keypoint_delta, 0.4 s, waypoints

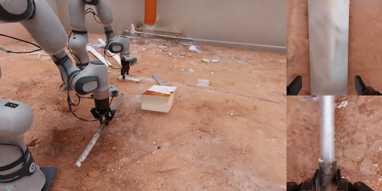R -216 620 796, -1 100 3, 98 2 -18, 31. L -158 643 1488, -1 100 0, -28 0 -96, 89. Camera 676, 0 49 87, 100 0 0

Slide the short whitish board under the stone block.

R500500500530501494470500505 L501515499502500504500500495
